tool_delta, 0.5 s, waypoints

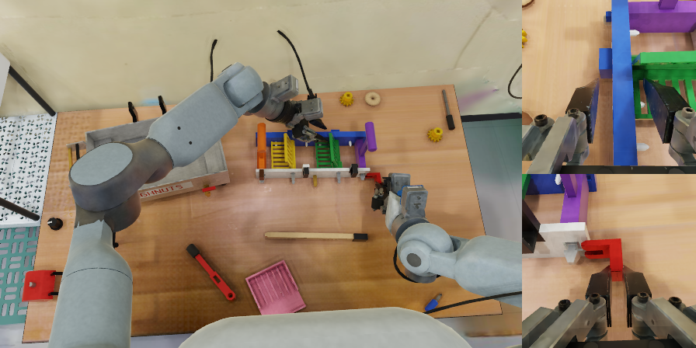R 299 942 361, -1 71 71, 100 0 2, 10. L 164 912 488, 71 71 1, 1 0 -100, 37. Camera 965, 0 92 38, 100 0 0

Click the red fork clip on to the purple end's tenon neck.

R500500500500500500490 L499500505500500500463
